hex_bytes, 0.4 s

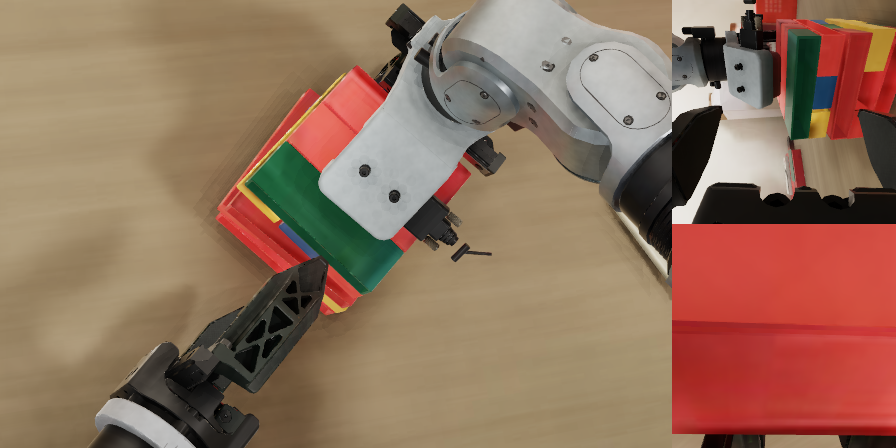R 250 668 183, 6 100 7, -77 1 64, 27. L 155 607 64, 63 21 75, -13 98 -16, 82. Camera 703, 29 94 16, 96 -29 0

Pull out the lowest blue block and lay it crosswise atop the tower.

7BE8027FC8017F1807B4F800800800800800800000
